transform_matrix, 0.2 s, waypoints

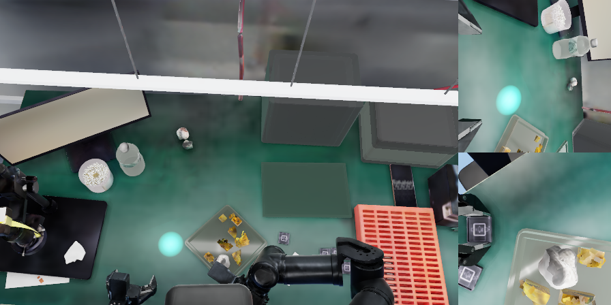R 187 -92 16, 4 5 -100, 82 -57 0, 38. L 249 234 103, 79 -12 -61, -15 -99 0, 107. Camera 64 -28 1383, 42 -2 -91, 0 -100 2
right matrix: 0.570 0.821 0.036 0.187 0.820 -0.571 0.050 -0.092 0.062 0.001 -0.998 0.016; gripper: 0.038
left matrix: 0.601 -0.149 0.785 0.249 -0.092 -0.989 -0.118 0.234 0.794 -0.001 -0.608 0.103; gripper: 0.107

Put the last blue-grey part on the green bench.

right gripper: 0.052
